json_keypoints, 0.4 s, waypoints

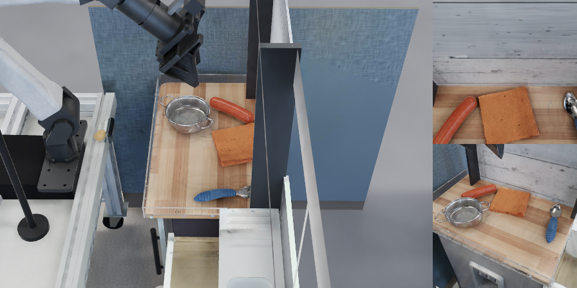R 277 30 195, 73 -1 -69, -2 -100 -1, 64. Camera 329 -830 881, -1 70 -72, 100 1 0
{"arm": {"points": [189.5, 30.9, 277.3, 277.6, 72.2, 195.4, 276.1, -12.2, 194.8]}}

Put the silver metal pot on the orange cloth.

{"arm": {"points": [143.0, 46.0, 242.1, 228.6, 79.3, 155.4, 223.3, 0.6, 155.8]}}
